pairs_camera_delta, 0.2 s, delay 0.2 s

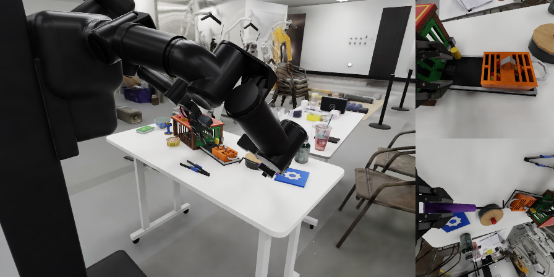R 231 112 924, 20 28 94, 61 -79 11, 20. L -2 1 1310, 40 73 55, -74 61 -27, 42. Camera 542, 0 -93 -36

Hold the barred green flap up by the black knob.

R: position x=+0 y=+0 z=+0 grip=-20 | L: position x=+7 y=+15 z=+13 rotation rx=+0.2 ry=-0.1 rz=+0.3 grip=+1
